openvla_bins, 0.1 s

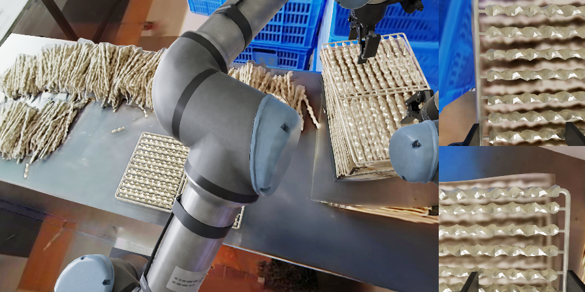R 436 -12 636, 14 36 92, 5 93 -37, 88. L 375 -259 763, 20 48 86, 3 87 -49, 88. Camera 757, -11 -44 -89

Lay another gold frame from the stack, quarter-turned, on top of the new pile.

126 129 128 128 128 126 253 123 130 128 128 127 126 255
